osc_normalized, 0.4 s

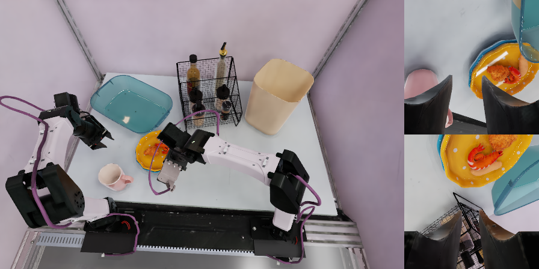R 252 86 144, 27 38 -88, 23 86 45, 19. L 273 361 137, 36 -6 -93, 71 -64 31, 34. Camera -114 -8 864, 51 0 -86, 4 -100 2

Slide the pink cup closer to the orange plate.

[0.000, 0.000, 0.000, 0.000, 0.000, 0.000, 0.54, -0.267, 0.012, 0.059, 0.131, -0.026, -0.190, 0.20]
